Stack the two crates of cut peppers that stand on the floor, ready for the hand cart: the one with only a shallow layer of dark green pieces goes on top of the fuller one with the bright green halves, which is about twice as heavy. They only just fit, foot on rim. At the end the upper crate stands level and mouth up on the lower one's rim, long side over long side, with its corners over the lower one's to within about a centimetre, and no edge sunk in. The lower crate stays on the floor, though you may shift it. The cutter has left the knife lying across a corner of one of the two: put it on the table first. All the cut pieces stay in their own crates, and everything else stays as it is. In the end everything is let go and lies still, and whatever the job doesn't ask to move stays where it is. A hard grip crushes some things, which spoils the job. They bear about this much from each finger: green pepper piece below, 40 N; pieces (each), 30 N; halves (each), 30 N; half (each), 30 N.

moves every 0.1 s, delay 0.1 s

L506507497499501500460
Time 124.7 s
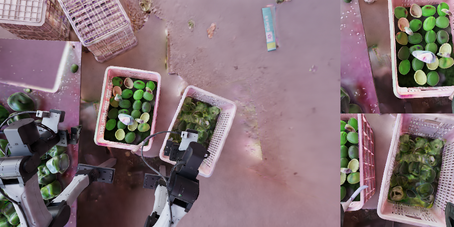C586 R519677233508588546599499485098 L399679250509587548599499484098

L512514494498502501460
L520523490497504501470
L524523487499505502490
L523521487500505503495
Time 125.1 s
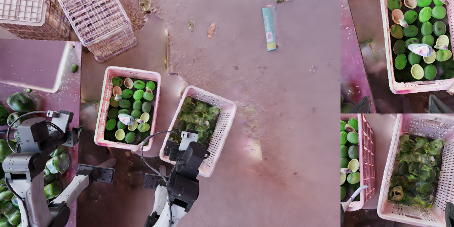C586 R519677233508588546599499485098 L404686247511590541598498478053

L523521488500504503500
L522522490499504503500
L522524490498505503500
L522524490498506504500
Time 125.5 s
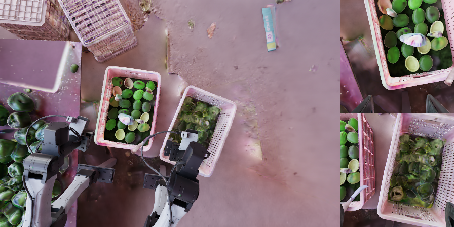C586 R519677233508588546599499485098 L412695242512593535595500469050

L522524489498506504500
L522524489497506504500
L522525489497506504500
L522525489496507504500
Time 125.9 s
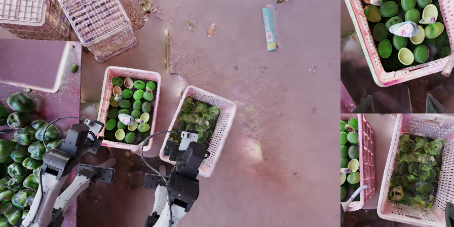C586 R519677233508588546599499485098 L421704237511595528591502459050

L522527489495507504500
L523529490494507504500
L523531490494507504500
L523532489494508504500
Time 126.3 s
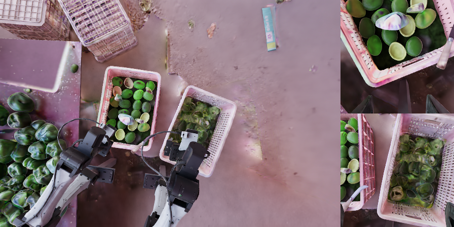C586 R519677233508588546599499485098 L428713233510597520586502449050

L523531489494508504500
L524531489494508505500
L524531489494507504500
L524532488494507504500
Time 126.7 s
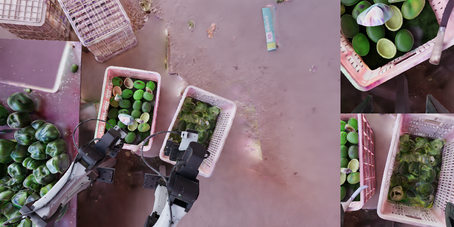C586 R519677233508588546599499485098 L436723228507599512579502439050

L523532487494506504500
L524532487494506504500
L524532486494506503500
L524532486494505502500
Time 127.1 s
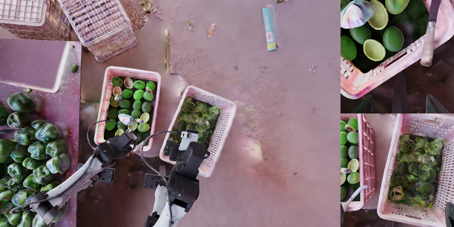C586 R519677233508588546599499485098 L444733225503600506573502431050

L524532485494505502500
L517523488496502501500
L515520489496501501500
L513517489497500500500
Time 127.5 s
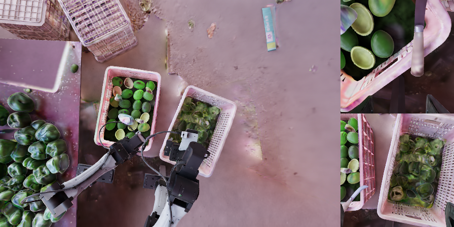C586 R519677233508588546599499485098 L451742222501600503568502427050

L512519488496500500500
L510518487496500501500
L508515488496499501500
L507512489496499501500
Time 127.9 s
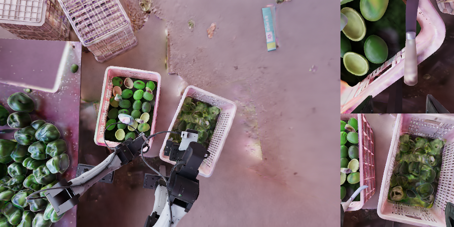C586 R519677233508588546599499485098 L455747220501600503567502426050

L505511490496498501500
L504511490496498501500
L503511489496499501500
L503511488496499501500
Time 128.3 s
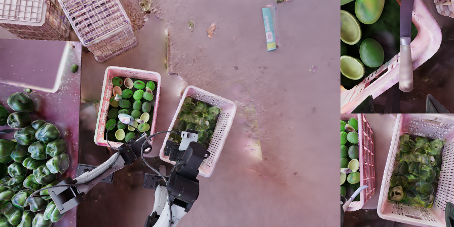C586 R519677233508588546599499485098 L457749220501600503567502426050

L501509489496499501500
L500507490496499501500
L498506491496499501500
L497505490496499502500
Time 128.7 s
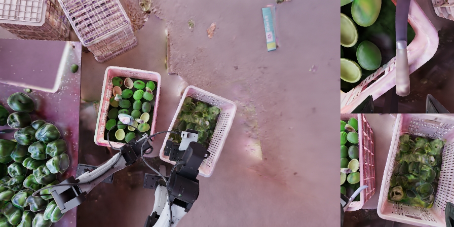C586 R519677233508588546599499485098 L458750219502600504568501426050

L496505490496499502500
L496505490496499502500
L496504491496500502500
L497503494497500502500
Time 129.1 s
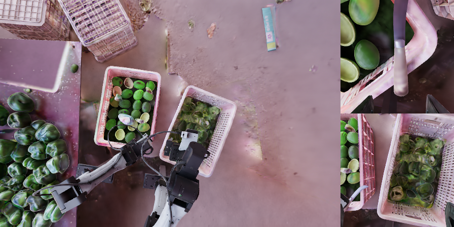C586 R519677233508588546599499485098 L458751218502600502568501427050

L498501496
L497500497
L497499498
L497499499
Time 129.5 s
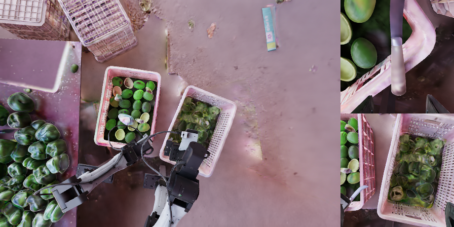C586 R519677233508588546599499485098 L458752217501600501568500427050

L497499499
L498499499
hold
hold
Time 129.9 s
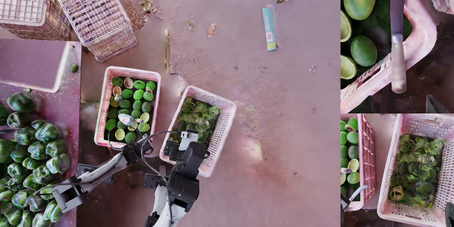C586 R519677233508588546599499485098 L457752217500600500568500427050

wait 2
L500510501
L500521502
L499532502
L502536504
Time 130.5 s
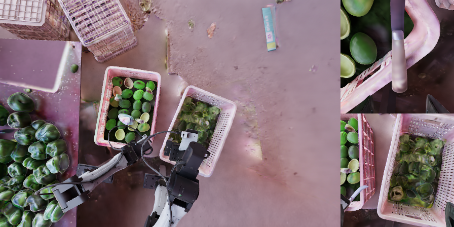C586 R519677233508588546599499485098 L456755216498600499568500427050

L506526507502500496500
L510520510503500495500
L511518510504500494500
L508519508503500495500
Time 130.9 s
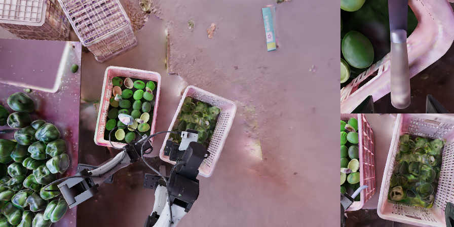C586 R519677233508588546599499485098 L455763215497600498568501427050

L505518506502500496500
L506513507502500496500
L507511507502501496500
L506511507502501497500
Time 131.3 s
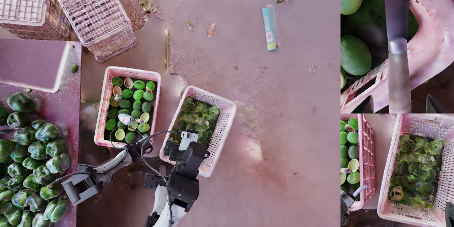C586 R519677233508588546599499485098 L455767215497600498568500427050

L505513505502500497500
L504513505502500497500
L504511505502500497500
L505508506502500497500
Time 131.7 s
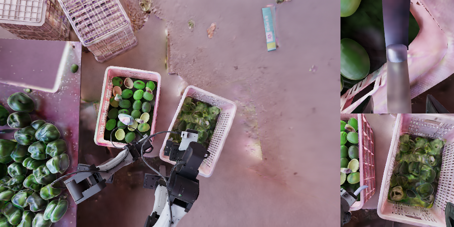C586 R519677233508588546599499485098 L455770215498600498568500427050

L505506506502501497500
L504505505
L503504505
L503504504
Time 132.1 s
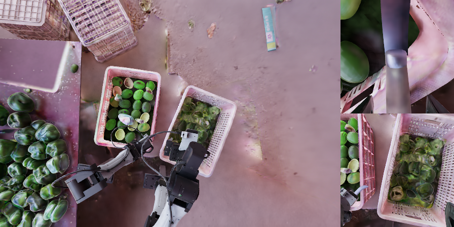C586 R519677233508588546599499485098 L456770216499600499568500427050

L502504504
L502503504
L502502503
L501501503
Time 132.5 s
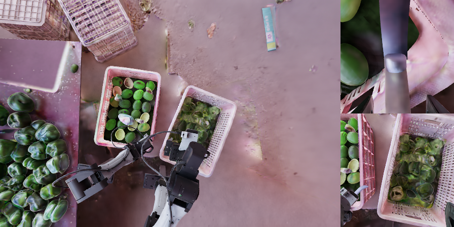C586 R519677233508588546599499485098 L457771216500600500568500426050

L500500502
hold
hold
hold
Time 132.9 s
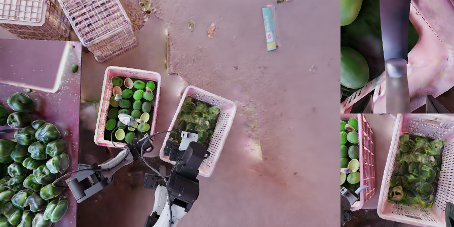C586 R519677233508588546599499485098 L457771217501600500567500426050

hold
L499500500500499501460
L499500500500499501460
L499500500500499500469
L499500500500499500480
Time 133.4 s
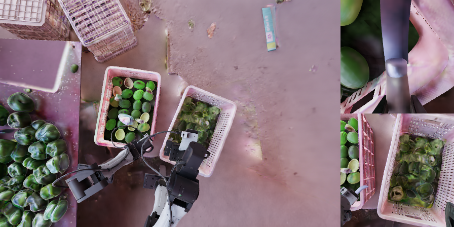C586 R519677233508588546599499485098 L457771217501600500567500426021

L499500500500499500480
L499500500500499500480
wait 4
L497486501
L495473502
L488452507500499501490
L485435512500498500490
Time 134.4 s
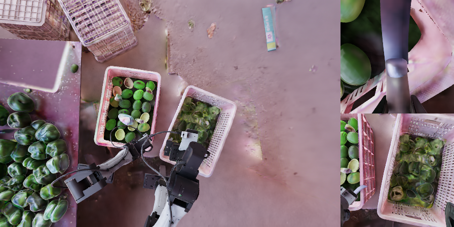C586 R519677233508588546599499485098 L455768217500600499569500428021

L479432518501496500490
L473436521500496500490
L466450519499496502490
L464460517498496502490
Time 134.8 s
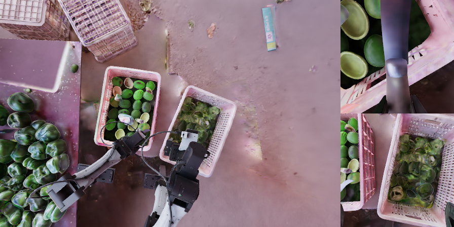C586 R519677233508588546599499485098 L449752224502600501575499434021

L476471510
L478474512500500500490
L478474517501499499490
L473472524502496499490
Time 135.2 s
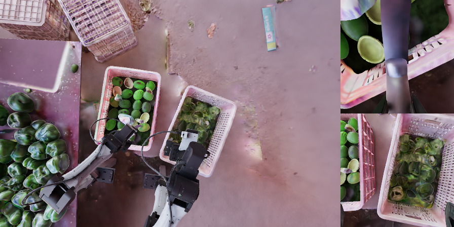C586 R519677233508588546599499485098 L439747228499600498580500440021

L471472527503496498490
L471473525503496498490
L470474524503496499490
L470475524503496499490
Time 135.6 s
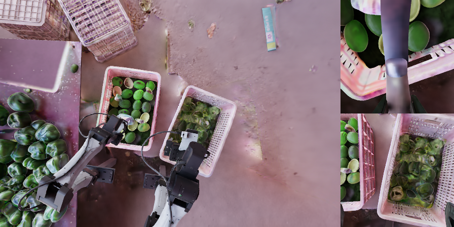C586 R519677233508588546599499485098 L428744236499600497587499450021

L470475525503496499490
L469477524502496499490
L468480523502496500490
L468483521501495500490
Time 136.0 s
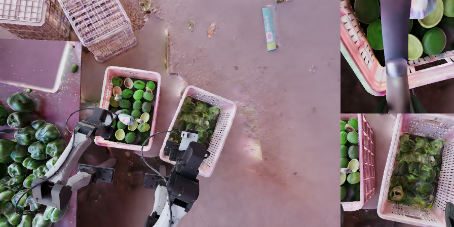C586 R519677233508588546599499485098 L417739244501600500592499460021

L467486520500495500490
L466487520500495500490
L466487520500495500490
L466488519500495500490
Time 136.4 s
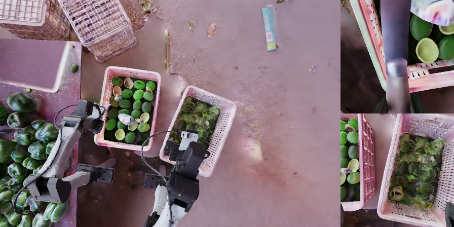C586 R519677233508588546599499485098 L405737251501600500596499471021

L466488519500495500490
L466489518500495500490
L465489518500496500490
L465490517500496500490
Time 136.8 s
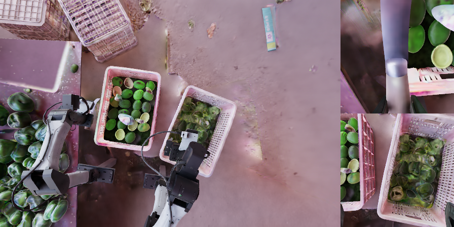C586 R519677233508588546599499485098 L393736256501600499598499482021

L464491516500496500490
L464492515500496500490
L463493514500496500490
L463493514500497500490
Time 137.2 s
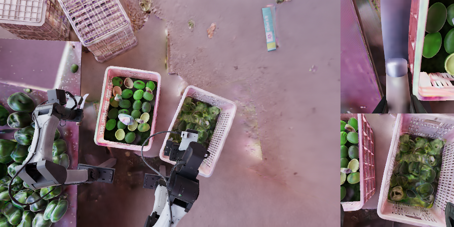C586 R519677233508588546599499485098 L379737262501600500600499493021

L463493514500497500490
L464495514500498500490
L464497514500498500490
L466504512500499500490
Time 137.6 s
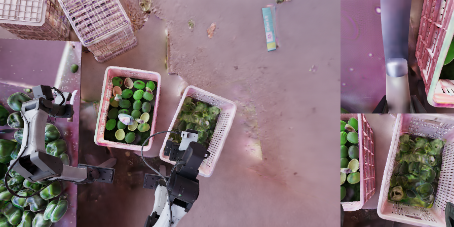C586 R519677233508588546599499485098 L366738266501600500600499500021

L468509512500499500490
L474516510
L480517512
L485515514503504501490
